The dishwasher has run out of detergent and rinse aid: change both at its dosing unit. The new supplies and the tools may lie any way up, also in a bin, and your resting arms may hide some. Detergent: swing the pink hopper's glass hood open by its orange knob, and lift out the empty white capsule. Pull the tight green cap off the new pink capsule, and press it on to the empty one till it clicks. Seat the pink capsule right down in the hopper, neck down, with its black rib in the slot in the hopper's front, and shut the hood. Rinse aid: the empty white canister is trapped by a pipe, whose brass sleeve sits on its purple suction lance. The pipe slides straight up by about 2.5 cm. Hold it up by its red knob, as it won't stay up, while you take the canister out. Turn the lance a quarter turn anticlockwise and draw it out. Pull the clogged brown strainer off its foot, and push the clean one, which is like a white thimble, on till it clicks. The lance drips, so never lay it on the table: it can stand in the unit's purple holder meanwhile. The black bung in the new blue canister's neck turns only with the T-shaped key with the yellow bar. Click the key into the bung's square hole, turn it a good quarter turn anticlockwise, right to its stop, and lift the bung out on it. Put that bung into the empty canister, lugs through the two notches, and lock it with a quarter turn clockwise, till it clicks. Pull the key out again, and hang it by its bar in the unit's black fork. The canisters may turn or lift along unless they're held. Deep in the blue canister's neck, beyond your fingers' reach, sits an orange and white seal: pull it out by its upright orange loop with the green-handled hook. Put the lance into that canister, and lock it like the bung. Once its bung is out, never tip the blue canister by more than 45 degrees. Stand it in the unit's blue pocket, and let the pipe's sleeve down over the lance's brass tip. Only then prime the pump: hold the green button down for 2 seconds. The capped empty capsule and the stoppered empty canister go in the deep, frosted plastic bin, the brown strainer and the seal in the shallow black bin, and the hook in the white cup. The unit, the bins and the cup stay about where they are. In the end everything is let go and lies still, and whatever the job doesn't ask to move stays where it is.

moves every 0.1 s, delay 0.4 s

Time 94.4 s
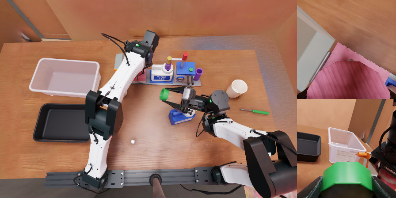C569 R512647312404499526526474593045 L482672361477588541589501547060

L501496501
L501496501
L501496501
L501496501
L501496501
L501496501
L501496501
L501497501
L500496501
L500497501
L500497501
L499497501
L499497501
L499497501
L499497501
L499497501
L499497501
L499497501
L499497501
L500497501
L500497501
L500497501
L500497501
L500505500499499500490
L500512500
L500514500498499500490
L499517499497499501490
L498520497495499501490
L498523497495499502490
L498522497495499502490
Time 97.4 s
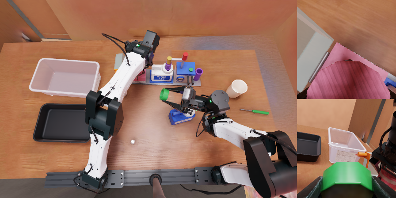C569 R512647312404499526526474593045 L482672362477588542588501547060

L498522497495499502490
L499519497495499502490
L499515497496500502490
L499514497496500502490
L499514497496500502490
L499514497496500502490
L499514498496500501490
L499514498497500501490
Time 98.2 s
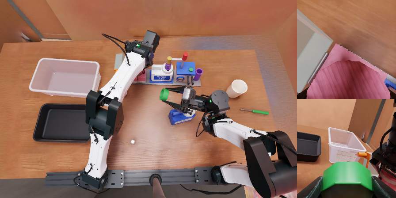C569 R512647312404499526526474593045 L482672362477588542588501547060

L499514498497500501490
L499515497496500501490
L499515497496500501490
L499515498496500501490
L499514498496500501490
L500514498496500501490
L499514498497500501490
L499515498497500501490
L499515497496500501490
L499516496496500502490
L499516497496500502490
L499516496496500502490
L499516497496500501490
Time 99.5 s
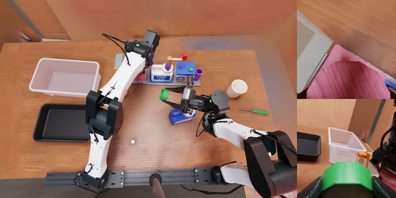C569 R512647312404499526526474593045 L482672362477588542588500547060

L499516496496500501490
L499516496496500501490
L499516496496500501490
L499516496496500501490
L499516496496500501490
L499516496496500501490
L499515496496500501490
L499514497496500501490
L500501498500501502490
L500491498502501503490
L500491498502501503490
L499491498
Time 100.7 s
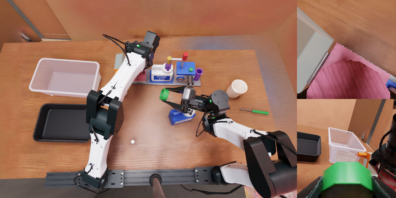C569 R512647312404499526526474593045 L482673362476588541588502547060

L500490499502501500490
L501489499
L501487500
L501487500
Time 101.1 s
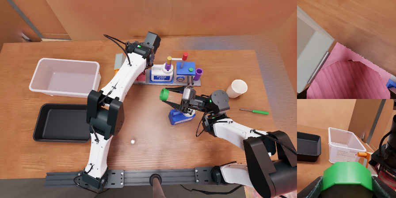C569 R512647312404499526526474593045 L482673361475587541588503547060

L501487500
L501487500
L501487500
L501488500
L501488500
L501488500
L501488500
L501489500
L500490500
L500494500
L500498500
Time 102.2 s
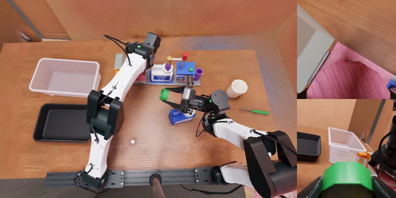C569 R512647312404499526526474593045 L482674361475587541588503547060

hold
hold
L499509498498500501490
L498518495495499502490
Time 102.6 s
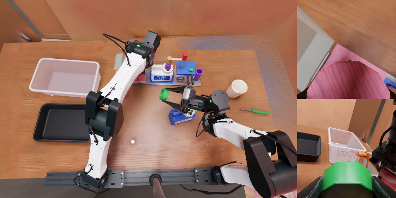C569 R512647312404499526526474593045 L482671361475587543588502547060

L499520496495498502490
L499523498496498501490
L500525500496498501490
L499528500496498501490
L499528499495498502490
L499528499495498502490
L499522499496498501490
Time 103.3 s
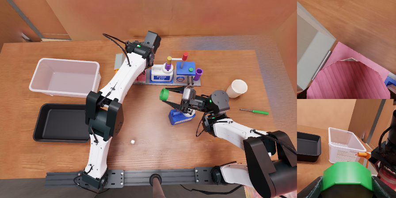C569 R512647312404499526526474593045 L482671361475587542588503547060

L500516500497499501490
L500515500497499501490
L500515500497499501490
L500515500497499501490
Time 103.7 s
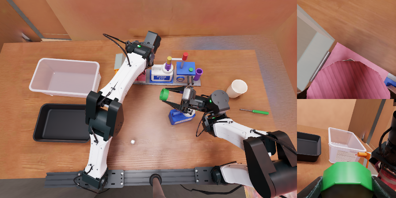C569 R512647312404499526526474593045 L482671361475587543588502547060

L500515500497498501490
L500516500497498501490
L500515502
L500514502
L500513502
L500513502
L500513502
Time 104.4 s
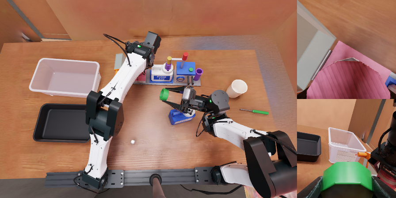C569 R512647312404499526526474593045 L482672360475587541588503546060

L500513502
L500513502
L500510502
L501508501
L501507500
L500506499
L500504499
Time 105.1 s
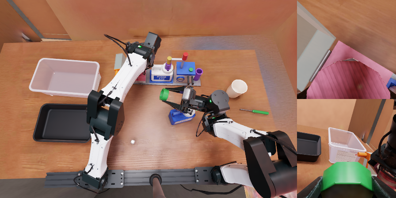C569 R512647312404499526526474593045 L482673361474587541588504547060

L500503499
L500503499
L500503499
L500503499
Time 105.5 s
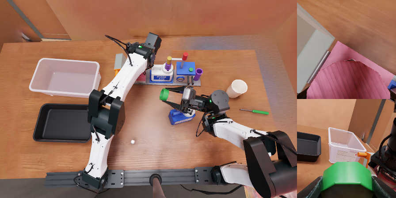C569 R512647312404499526526474593045 L482675361473587541588504548060

L500503499
L500503499
L500503499
L500503499
L498510500500501499490
L495517501501501498490
L495522499501502498490
L498518499502503497490
L497515494498503498490
L496520489493503499490
L496524488491503499490
L496527486490503499490
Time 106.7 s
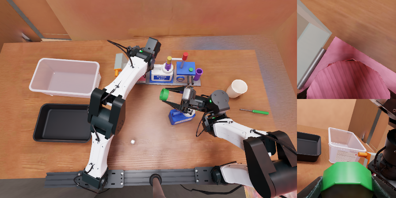C569 R512647312404499526526474593045 L482681361474587542588503548060

L496527486490503499490
L495527486490503500490
L499512492496503499490
L503497499501503499490
L503498498
L502499498
L500499498
hold
